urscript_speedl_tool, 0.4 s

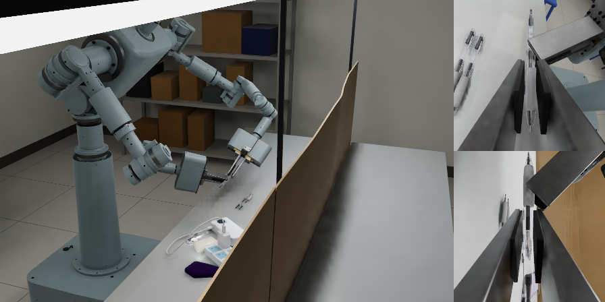R -14 781 1823, 95 28 16, 30 -95 -11, 9. L 19 770 1855, -53 63 -57, -84 -43 32, 10. Camera 867, 0 34 94, 100 0 0

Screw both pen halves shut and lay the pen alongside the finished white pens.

speedl(in_tool([-0.008, 0.005, 0.002, 0.46, -0.02, 0.27]), a=5) # right
rq_move(245) # right
speedl(in_tool([0.001, 0.008, 0.011, 0.46, -0.01, 0.50]), a=5) # left
rq_move(241) # left
